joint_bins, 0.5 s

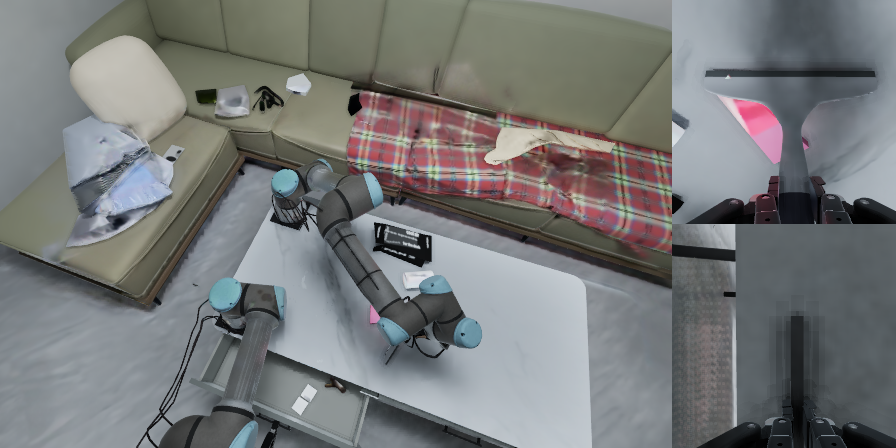R joints 14 -18 72 -56 -77 -89, 276 -574 57, 0 100 -3, 1 3 100, 11. L joints 51 -38 35 -60 -100 161, 591 -127 351, -47 15 -87, -31 -95 0, 28. Camera 463 -425 1453, -16 46 -87, 94 33 0

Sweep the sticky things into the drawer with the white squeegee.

128 128 128 128 128 128 0 130 118 148 128 112 113 0
